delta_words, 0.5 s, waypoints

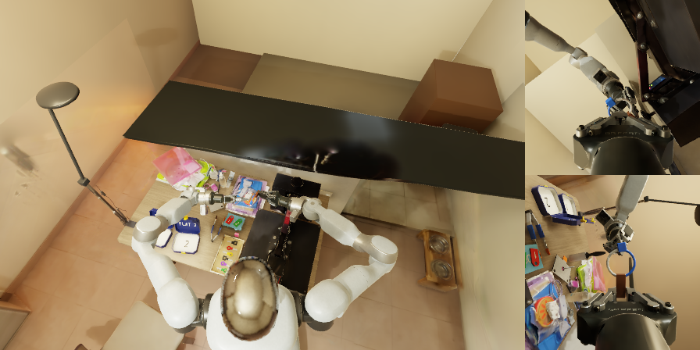R -9 1150 669, -90 15 41, -6 -97 22, 17. L -68 1143 627, 99 -10 -10, 13 83 54, 0. Camera 1455, 1 83 56, 100 -1 0

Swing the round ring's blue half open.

R right 2 away 6 tipaway 1 tipright 1 close 16 L near 1 tipaway 0
